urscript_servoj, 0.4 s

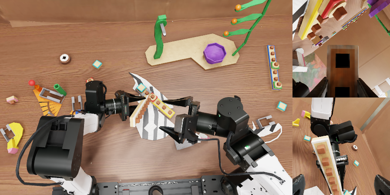R joints 28 50 34 -5 -43 -45, 211 -18 273, 33 91 -25, 84 -16 52, 77. L joints -8 104 34 31 68 -103, 309 47 109, 16 -96 -23, 78 -2 62, 31. Camera 44 46 888, 34 -2 -94, -6 -100 0
servoj([0.4910, 0.8785, 0.5948, -0.0860, -0.7438, -0.7885]) # right
rq_move(46) # right
servoj([-0.1430, 1.8123, 0.5960, 0.5448, 1.1869, -1.8005]) # left
rq_move(170) # left

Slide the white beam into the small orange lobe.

servoj([0.5534, 0.9994, 0.5195, 0.1617, -0.8310, -0.8830]) # right
servoj([-0.1432, 1.8124, 0.5959, 0.5456, 1.1869, -1.8005]) # left
rq_move(255) # left
